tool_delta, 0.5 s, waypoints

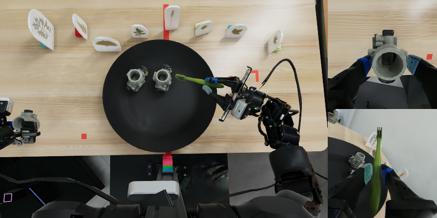R 108 653 145, -93 -4 37, 33 -55 77, 13. L -424 744 39, 1 95 32, 100 -1 -2, 59. Camera 850, -1 99 12, 100 1 0

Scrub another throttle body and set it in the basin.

R483489535501499498487 L553584422495549526459
